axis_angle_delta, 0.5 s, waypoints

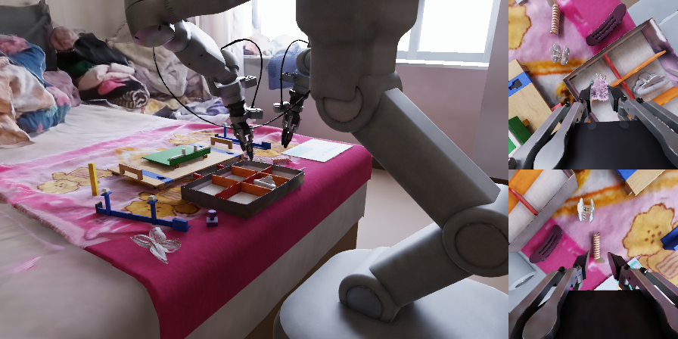R 340 -213 70, 16 20 -97, 78 -63 0, 37. L 337 -8 75, -11 -22 -97, -90 44 0, 26. Camera -461 948 466, 59 -73 -33, -78 -63 0

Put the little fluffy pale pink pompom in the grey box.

right rotation: -0.93 -0.36 0.07 0.1; gripper: 3.6
left position: 0.2 -1.9 -3.4; rotation: -0.77 0.10 0.63 0.9; gripper: 0.0
